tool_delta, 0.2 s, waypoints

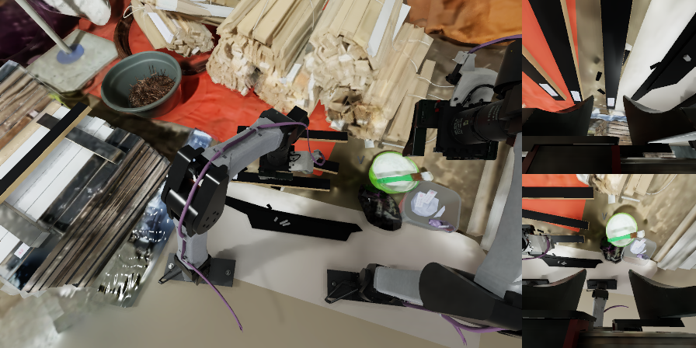R 333 434 237, 5 89 45, 99 0 -11, 87. L -19 667 316, -2 100 3, -11 3 -99, 59. Camera 749, -5 91 41, 100 5 0

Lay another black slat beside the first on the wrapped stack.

R500500500500500500500 L505511516495500503501
